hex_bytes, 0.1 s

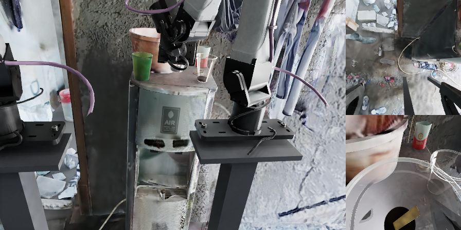R 35 189 771, 16 43 89, 99 -1 -17, 59. L -370 -21 641, -5 88 47, 99 -2 15, 90. Camera 279, 3 46 89, 100 -7 0

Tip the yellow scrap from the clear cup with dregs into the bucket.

82C7C07EB87778887164D800800800800800800000
